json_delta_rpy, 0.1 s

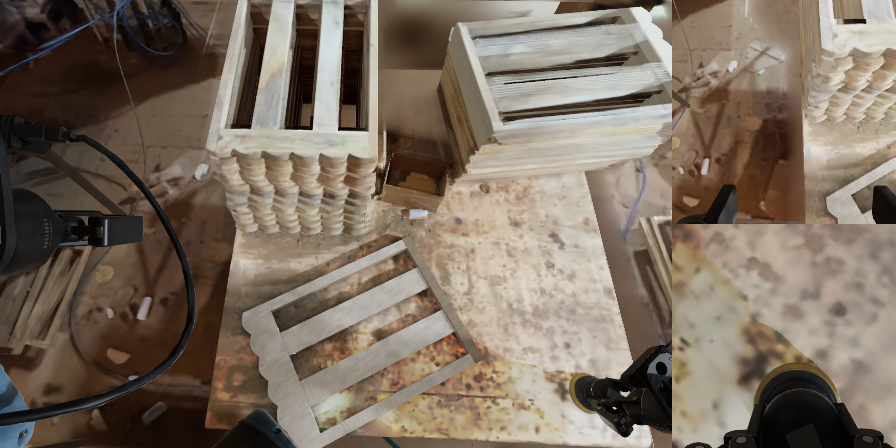R 219 -267 50, 18 14 -97, 62 -79 0, 47. L 369 509 425, 47 0 -88, -1 -100 -1, 87. Camera 190 222 835, 41 2 -91, 4 -100 -1

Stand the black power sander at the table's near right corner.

{"right": {"position": {"x": 0.0, "y": 0.3, "z": 1.2}, "grip": 0.91}}
